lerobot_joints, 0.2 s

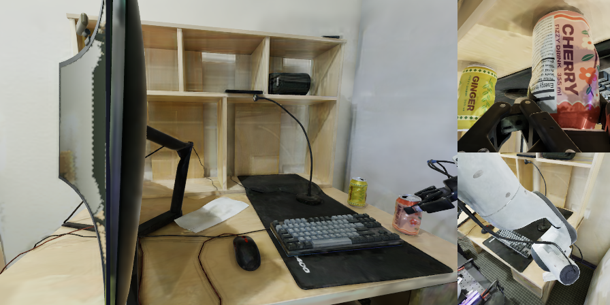R joints -57 29 11 -122 63 128 -144, 486 -275 84, 56 53 -64, -69 72 0, 56. Camera 17 399 355, 97 -16 -16, -16 -99 1
{"j1.pos": -57.2, "j2.pos": 29.2, "j3.pos": 11.4, "j4.pos": -122.5, "j5.pos": 63.3, "j6.pos": 127.7, "j7.pos": -143.8, "grip.pos": 63}

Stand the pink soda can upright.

{"j1.pos": -56.9, "j2.pos": 29.0, "j3.pos": 11.2, "j4.pos": -122.8, "j5.pos": 63.1, "j6.pos": 127.9, "j7.pos": -143.8, "grip.pos": 17}
